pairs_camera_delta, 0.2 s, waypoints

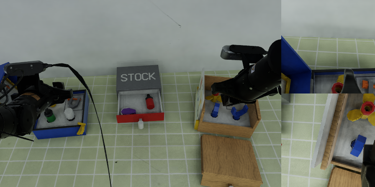R 219 15 584, -13 35 93, 99 4 13, 10. L -240 -17 644, 0 -30 95, 100 -8 -2, 43. Camera 581, -4 -67 -74

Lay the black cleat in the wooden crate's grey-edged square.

R: position x=+34 y=-18 z=+49 rotation rx=-5.6 ry=+12.4 rz=+15.0 grip=-5 | L: position x=-6 y=+38 z=-19 rotation rx=+9.1 ry=-2.2 rz=-1.0 grip=+5
